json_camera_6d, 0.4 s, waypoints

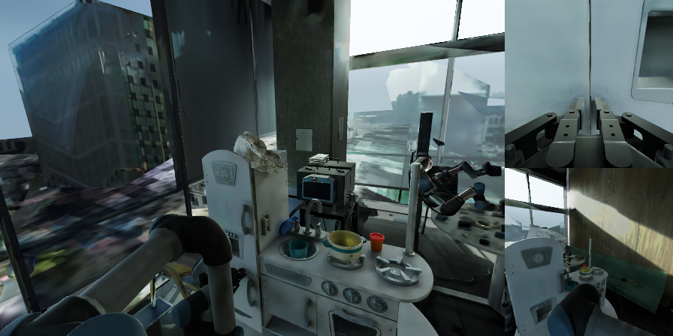R -46 445 1040, 71 -21 68, -6 -97 -24, 15. Camera 585, -7 -97 -24
{"arm": {"position": [-0.046, 0.445, 1.040], "rotation": [-0.705, -0.127, 0.698, -0.061, -0.969, -0.238], "gripper": 0.015}}

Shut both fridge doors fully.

{"arm": {"position": [-0.043, 0.443, 1.046], "rotation": [-0.705, -0.122, 0.698, -0.067, -0.969, -0.238], "gripper": 0.015}}
